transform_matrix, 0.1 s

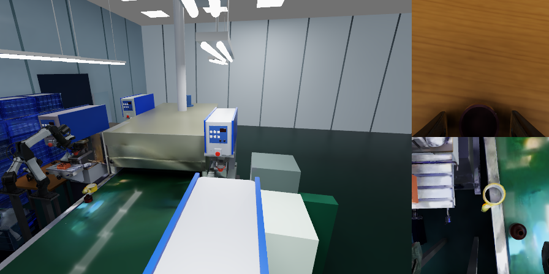R 270 -210 466, 45 -1 -89, -3 -100 0, 98. L 401 511 14, -11 55 -83, 99 17 -2, 51. Camera -1129 -1723 1119, 93 19 -31, 20 -98 0
right matrix: 0.891 -0.034 0.452 0.270 -0.031 -0.999 -0.014 -0.210 0.452 -0.001 -0.892 0.466; gripper: 0.098
left matrix: -0.133 0.985 -0.109 0.401 0.815 0.171 0.554 0.511 0.564 -0.016 -0.826 0.014; gripper: 0.051

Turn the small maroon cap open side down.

right matrix: 0.870 -0.026 0.492 0.275 -0.046 -0.998 0.030 -0.201 0.490 -0.048 -0.870 0.460; gripper: 0.058
left matrix: -0.129 0.985 -0.115 0.402 0.815 0.171 0.553 0.510 0.564 -0.022 -0.825 0.014; gripper: 0.021
